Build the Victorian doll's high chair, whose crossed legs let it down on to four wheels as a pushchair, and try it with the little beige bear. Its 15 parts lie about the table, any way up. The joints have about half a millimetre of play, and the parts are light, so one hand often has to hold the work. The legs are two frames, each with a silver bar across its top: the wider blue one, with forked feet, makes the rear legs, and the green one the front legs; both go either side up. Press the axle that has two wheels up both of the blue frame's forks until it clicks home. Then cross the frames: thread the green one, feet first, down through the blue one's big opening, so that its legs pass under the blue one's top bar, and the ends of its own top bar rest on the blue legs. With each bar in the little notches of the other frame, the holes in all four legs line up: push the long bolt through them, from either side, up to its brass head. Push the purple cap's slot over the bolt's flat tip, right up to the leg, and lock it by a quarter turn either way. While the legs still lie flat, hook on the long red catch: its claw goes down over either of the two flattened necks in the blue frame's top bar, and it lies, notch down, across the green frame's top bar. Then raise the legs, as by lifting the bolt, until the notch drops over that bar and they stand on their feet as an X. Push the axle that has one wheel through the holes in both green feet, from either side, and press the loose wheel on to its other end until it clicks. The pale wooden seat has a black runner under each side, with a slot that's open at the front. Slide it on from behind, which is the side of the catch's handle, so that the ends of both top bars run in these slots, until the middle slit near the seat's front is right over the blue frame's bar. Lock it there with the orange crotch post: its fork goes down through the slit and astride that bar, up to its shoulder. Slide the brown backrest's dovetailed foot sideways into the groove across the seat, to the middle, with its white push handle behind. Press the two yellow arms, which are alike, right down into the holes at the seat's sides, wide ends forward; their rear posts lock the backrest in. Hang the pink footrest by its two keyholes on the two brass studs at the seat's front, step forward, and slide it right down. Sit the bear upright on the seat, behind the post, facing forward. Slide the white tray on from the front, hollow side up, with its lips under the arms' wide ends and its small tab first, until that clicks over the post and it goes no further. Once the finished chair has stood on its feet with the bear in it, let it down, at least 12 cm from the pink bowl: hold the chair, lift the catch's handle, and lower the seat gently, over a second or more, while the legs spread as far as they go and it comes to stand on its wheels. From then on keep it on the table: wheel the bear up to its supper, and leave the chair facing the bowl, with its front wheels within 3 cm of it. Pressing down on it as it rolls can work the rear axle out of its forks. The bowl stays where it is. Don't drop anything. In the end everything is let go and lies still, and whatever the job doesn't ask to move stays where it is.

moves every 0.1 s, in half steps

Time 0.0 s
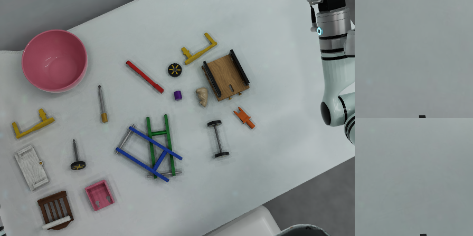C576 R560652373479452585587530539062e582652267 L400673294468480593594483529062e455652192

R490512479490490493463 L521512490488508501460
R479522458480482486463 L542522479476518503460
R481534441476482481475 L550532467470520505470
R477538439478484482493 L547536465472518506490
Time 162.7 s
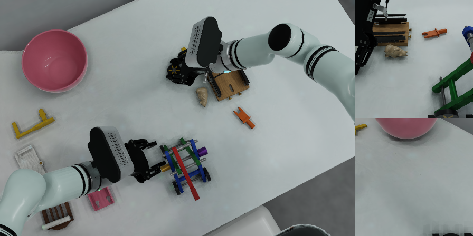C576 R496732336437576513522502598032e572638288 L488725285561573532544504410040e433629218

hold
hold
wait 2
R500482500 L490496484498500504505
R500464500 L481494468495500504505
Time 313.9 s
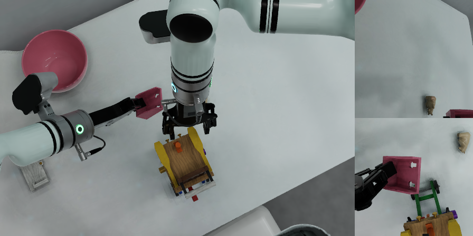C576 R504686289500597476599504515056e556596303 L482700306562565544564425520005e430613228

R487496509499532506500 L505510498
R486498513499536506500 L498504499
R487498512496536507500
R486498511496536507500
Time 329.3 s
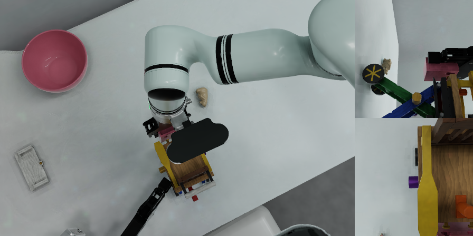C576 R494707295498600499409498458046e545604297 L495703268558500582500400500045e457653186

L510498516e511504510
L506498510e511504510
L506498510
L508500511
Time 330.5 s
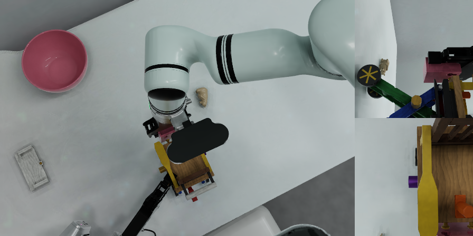C576 R494707295498600498409497458046e545604297 L497702271558500582500400500034e459653188

hold
hold
hold
hold
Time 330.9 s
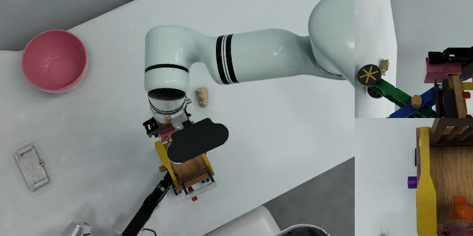C576 R494707295498600498409497458046e545604297 L497702271558500582500400500034e459653188

hold
hold
R504500497
R505500494
R506500492
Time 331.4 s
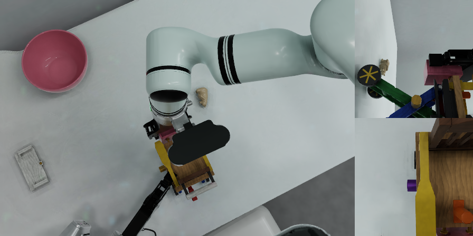C576 R494707294498600498409497458046e545604297 L497702271558500582500400500034e459653188

R508500493
R507502490
R508502488
R505502489
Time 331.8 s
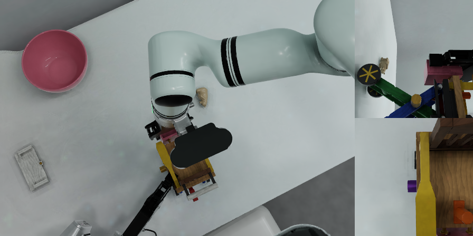C576 R495707294497600499409497458046e546603298 L497702271558500581500400500034e459653188

R505502491 L496500503
R505502491 L496500503
R505502491 L496500503
R505502491 L496500503
R505502491
R504502493
R504502493
R504502493
R504502493
R504502493
R504500493
R504500493
R502500496
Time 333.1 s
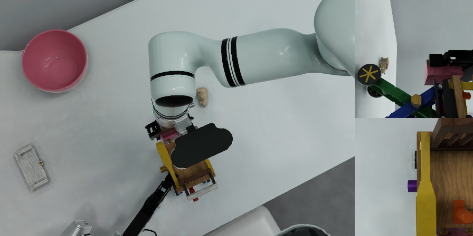C576 R495707294497600499409497458046e546603298 L497702271558500581500400499034e459653188

R500500500
hold
hold
hold
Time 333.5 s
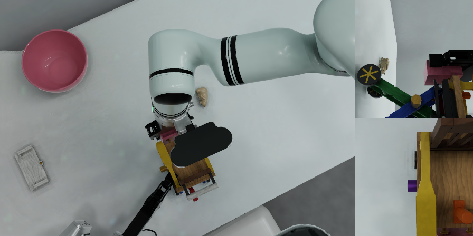C576 R495707294497600499409497458046e546603298 L497702271558500581500400500034e459653188

hold
R499500502
R498500504
hold
hold
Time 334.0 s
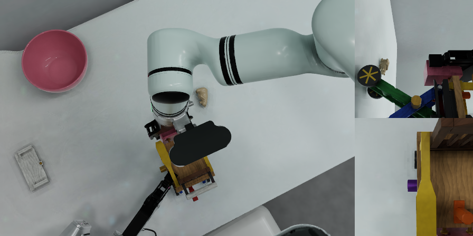C576 R495707294498600498409497458046e545604298 L497702271558500582500400500034e459653188

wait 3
R501500503504500497490
R503498504506502496490
R504498502506500496490
R504500500506500496490
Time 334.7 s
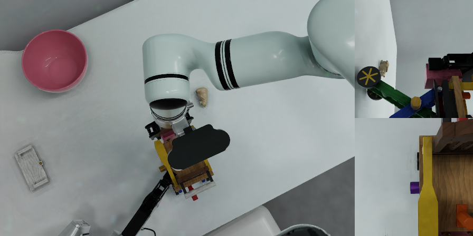C576 R495707294500600501409500459046e544603297 L496702272557500582500400499034e459653188

R502500496 L504500497
R502500496 L506500496
R504500493 L506500496
R503500490 L505500498
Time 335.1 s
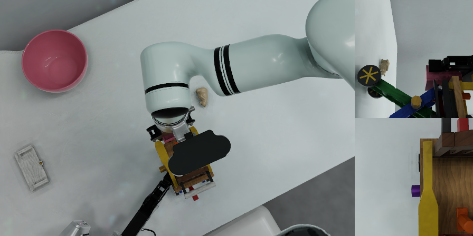C576 R496707293501600503409502459046e544603297 L497702271558500582500400500034e459653188

R500500491
R498500495e505508503
R498500495e505510503
R498500495
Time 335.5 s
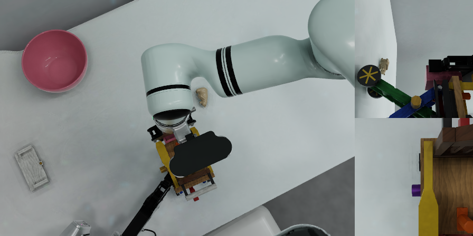C576 R497707293501600504409502459046e544603297 L497702271558500581500400499034e459653188

R498500495
R496500494
R496500494
R498500495
R498500495
R498500495
R498500495
R498500495
R496500494
R499500497
R500500500
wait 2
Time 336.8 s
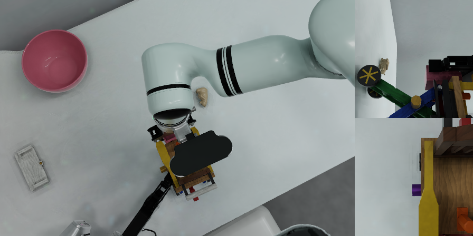C576 R497707293501600503409502459046e545603297 L497702271558500581500400499034e459653188

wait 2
R498500504
R496500507
R496500512
R495500513
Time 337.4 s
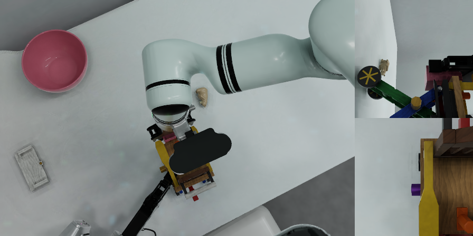C576 R496707294500600502409501458046e545604297 L497702271558500582500400500034e459653188

R498500513
R499500511
R499500511
R499500511
R499498511
R497498510
R498500508
R498500508
R499500506
R499500506
R499500506
R499500506
R499500506
R500498504
R500498504
R500500504
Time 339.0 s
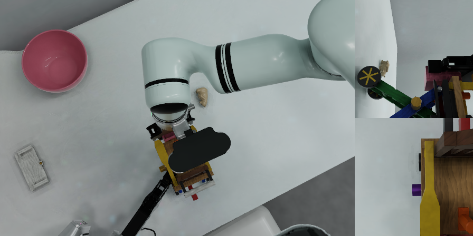C576 R496707294501600502409501459046e544604297 L496702272557500582500400500034e459653188

R500500504
R500498504
R500498504
R500500504
R498500504
R498500504
R496500503502502501490
R496500503
R497502501
R497502496502502501490
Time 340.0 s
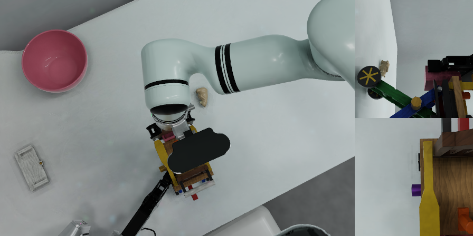C576 R496707294501600502409502459046e544604297 L496702272557500582500400500034e459653188

R499500493
R501500489
R503500486
R502500483
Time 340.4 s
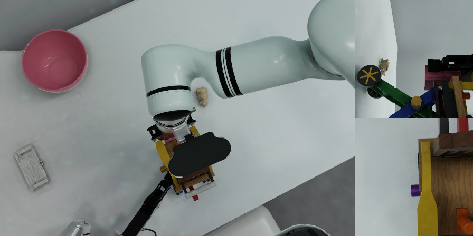C576 R497707294500600504408502460046e544604297 L497702271558500582500400500034e459653188

R500500487
R502502487 L495500502
R502502487 L495500502
R502502487 L496500503
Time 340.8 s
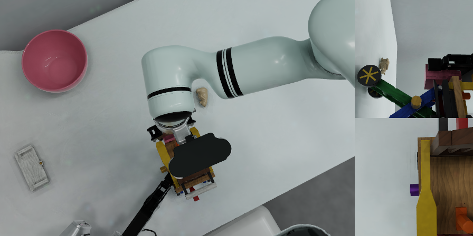C576 R496707294500600505408502460046e545604297 L497702271558500581500400500034e459653188

R502502487 L496500503
R502502487 L496500503
R501500489
R502500492
R502500492
R501500494
